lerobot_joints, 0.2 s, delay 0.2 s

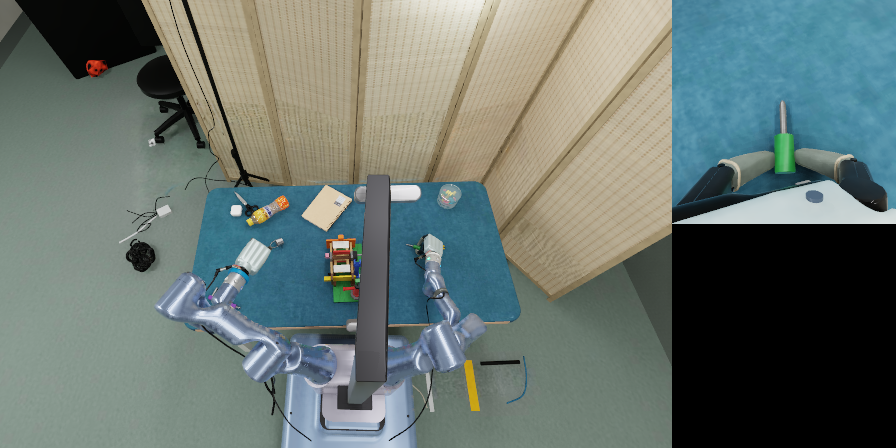R joints 23 -115 73 -62 -33 30 292, 513 -303 11, 25 50 -83, 90 -44 0, 15, tips -6 77 131, -4 117 138, -12 86 85, -30 86 81, -49 91 78. L joints -52 -33 33 -121 84 82 25, 351 317 270, 32 5 -94, 82 -51 26, 30, tips -8 68 135, -6 122 142, 5 86 85, 23 87 81, 41 93 78. Camera -154 43 1403, 49 1 -87, -1 -100 -1
{"right_j1.pos": 23.3, "right_j2.pos": -115.3, "right_j3.pos": 72.9, "right_j4.pos": -61.9, "right_j5.pos": -32.8, "right_j6.pos": 30.2, "right_j7.pos": 292.0, "right_grip.pos": 15, "right_thumb_x.pos": -6.0, "right_thumb_y.pos": 77.0, "right_thumb_z.pos": 131.5, "right_index_x.pos": -4.1, "right_index_y.pos": 116.8, "right_index_z.pos": 138.5, "right_middle_x.pos": -12.2, "right_middle_y.pos": 85.8, "right_middle_z.pos": 85.3, "right_ring_x.pos": -30.0, "right_ring_y.pos": 85.6, "right_ring_z.pos": 80.6, "right_little_x.pos": -49.2, "right_little_y.pos": 90.8, "right_little_z.pos": 78.0, "left_j1.pos": -52.2, "left_j2.pos": -33.3, "left_j3.pos": 32.5, "left_j4.pos": -121.3, "left_j5.pos": 84.3, "left_j6.pos": 81.7, "left_j7.pos": 25.5, "left_grip.pos": 30, "left_thumb_x.pos": -8.0, "left_thumb_y.pos": 68.1, "left_thumb_z.pos": 134.7, "left_index_x.pos": -6.1, "left_index_y.pos": 122.2, "left_index_z.pos": 141.9, "left_middle_x.pos": 4.6, "left_middle_y.pos": 85.7, "left_middle_z.pos": 85.3, "left_ring_x.pos": 22.6, "left_ring_y.pos": 86.9, "left_ring_z.pos": 81.1, "left_little_x.pos": 41.1, "left_little_y.pos": 93.4, "left_little_z.pos": 78.4}

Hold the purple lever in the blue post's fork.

{"right_j1.pos": 23.1, "right_j2.pos": -114.5, "right_j3.pos": 72.4, "right_j4.pos": -63.9, "right_j5.pos": -30.5, "right_j6.pos": 31.7, "right_j7.pos": 290.3, "right_grip.pos": 0, "right_thumb_x.pos": -6.0, "right_thumb_y.pos": 77.0, "right_thumb_z.pos": 131.5, "right_index_x.pos": -4.1, "right_index_y.pos": 116.8, "right_index_z.pos": 138.5, "right_middle_x.pos": -12.2, "right_middle_y.pos": 85.8, "right_middle_z.pos": 85.3, "right_ring_x.pos": -30.1, "right_ring_y.pos": 85.5, "right_ring_z.pos": 80.8, "right_little_x.pos": -49.1, "right_little_y.pos": 90.8, "right_little_z.pos": 77.9, "left_j1.pos": -52.2, "left_j2.pos": -33.3, "left_j3.pos": 32.5, "left_j4.pos": -121.3, "left_j5.pos": 84.3, "left_j6.pos": 81.7, "left_j7.pos": 25.5, "left_grip.pos": 37, "left_thumb_x.pos": -8.0, "left_thumb_y.pos": 68.2, "left_thumb_z.pos": 134.7, "left_index_x.pos": -6.1, "left_index_y.pos": 121.5, "left_index_z.pos": 141.7, "left_middle_x.pos": 4.7, "left_middle_y.pos": 85.7, "left_middle_z.pos": 85.5, "left_ring_x.pos": 22.6, "left_ring_y.pos": 86.9, "left_ring_z.pos": 81.1, "left_little_x.pos": 41.1, "left_little_y.pos": 93.4, "left_little_z.pos": 78.4}
